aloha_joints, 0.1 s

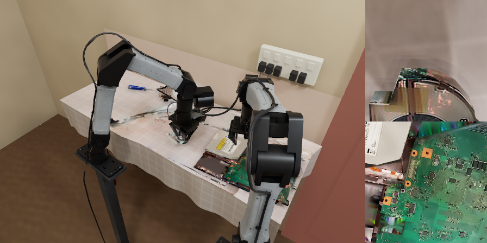R joints 35 98 84 -68 5 11, 293 -126 138, 18 2 -98, 39 -92 5, 72. L joints -36 106 73 -59 0 -31, 259 122 40, -4 2 -100, -9 -100 -2, 39. Camera -347 -379 783, 59 49 -64, 64 -77 0
[-0.627, 1.856, 1.271, -1.032, 0.003, -0.537, 0.40, 0.606, 1.705, 1.475, -1.180, 0.086, 0.187, 0.73]

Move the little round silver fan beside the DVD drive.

[-0.647, 1.872, 1.312, -1.024, 0.007, -0.601, 0.35, 0.606, 1.705, 1.475, -1.180, 0.086, 0.187, 0.73]
